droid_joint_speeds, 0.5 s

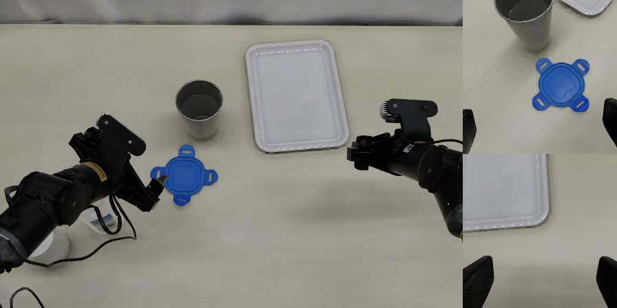R joints -1 87 -54 16 32 -13, 369 -264 161, 49 16 -86, 6 -99 -15, 80. L joints -22 78 -47 -10 24 25, 321 149 188, 54 -28 -79, -60 -79 -13, 99. Camera 16 -19 994, 37 1 -93, 3 -100 0

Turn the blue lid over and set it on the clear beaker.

[-0.07, 0.59, -0.69, 0.18, 0.45, -0.11, 0.20, -0.07, 0.51, -0.29, -0.09, 0.09, 0.13, 0.00]
